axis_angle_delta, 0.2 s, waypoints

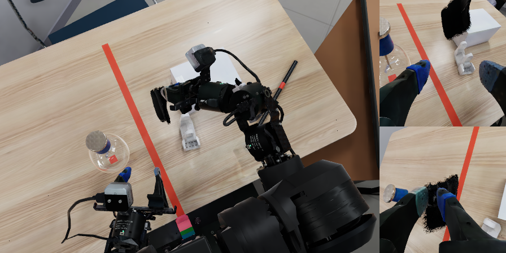R 328 -83 199, 63 60 -49, 26 -76 -59, 9. L 195 32 177, 80 -51 -31, -47 -86 22, 56. Camera 43 -4 872, 27 -13 -95, -43 -90 0

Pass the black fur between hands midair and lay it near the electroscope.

right position: -3.7 2.3 0.4; rotation: 0.84 -0.54 0.04 12.2; gripper: 0.0
left position: 0.2 -2.1 0.6; rotation: -0.91 0.11 0.39 3.6
